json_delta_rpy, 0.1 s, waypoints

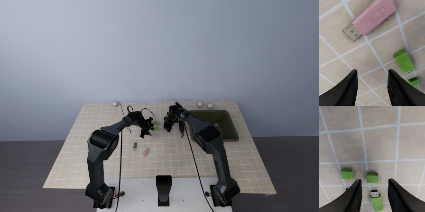R 403 -35 38, 6 23 -97, -100 4 -5, 33. L 361 72 39, 3 -33 -94, 90 -41 18, 33. Camera -70 9 866, 62 0 -78, -1 -100 -1

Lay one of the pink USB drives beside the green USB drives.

{"right": {"position": {"x": -6.3, "y": -4.6, "z": 15.6}, "rotation": {"roll": -0.9, "pitch": -0.2, "yaw": -0.2}, "grip": 0.34}, "left": {"position": {"x": -20.5, "y": 4.1, "z": 19.2}, "rotation": {"roll": 4.3, "pitch": -8.6, "yaw": -15.5}, "grip": 0.34}}
